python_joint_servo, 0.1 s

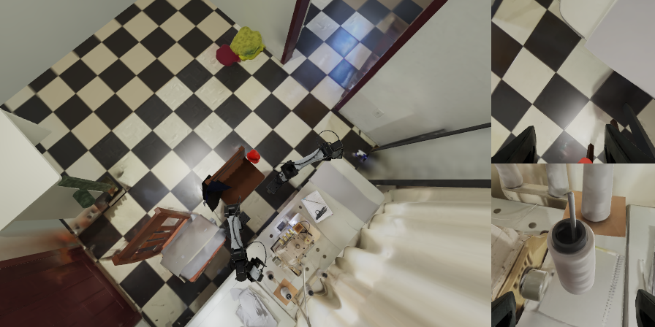R joints -36 63 58 -40 -43 -32, 301 -310 271, 83 23 -51, 26 -96 -1, 84. L joints 71 86 90 -73 0 34, 105 543 245, 11 35 -93, 62 -76 -21, 46. Camera 7 -146 1779, -16 16 -97, 71 70 0
right.servo_j([-0.636, 1.092, 1.021, -0.690, -0.750, -0.567])
right.gripper.move(0.084)
left.servo_j([1.244, 1.497, 1.570, -1.267, -0.007, 0.597])
left.gripper.move(0.046)

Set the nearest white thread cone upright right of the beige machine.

right.servo_j([-0.592, 1.111, 0.996, -0.623, -0.709, -0.523])
right.gripper.move(0.085)
left.gripper.move(0.047)
